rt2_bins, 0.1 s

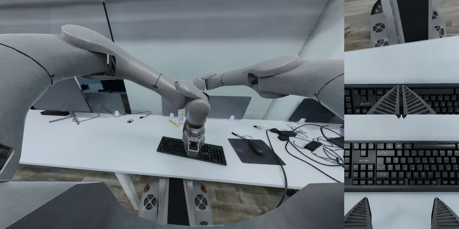R 289 -121 92, -11 2 -99, 23 97 0, 119. L 118 -80 91, 17 -4 -99, 23 97 0, 3. Base. Camera -238 25 557, 86 0 -51, 0 -100 0

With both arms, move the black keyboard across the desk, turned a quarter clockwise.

0 128 128 128 128 128 128 2 128 128 128 128 128 128 246 132 128 128
